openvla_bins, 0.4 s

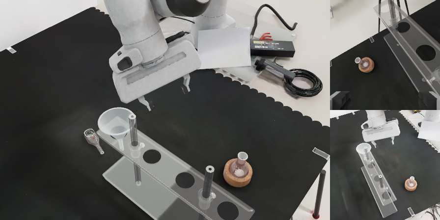R 6 -31 777, 36 81 46, -89 44 -8, 78. Camera 813, 0 -69 -72

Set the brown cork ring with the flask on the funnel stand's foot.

182 150 167 83 122 122 255
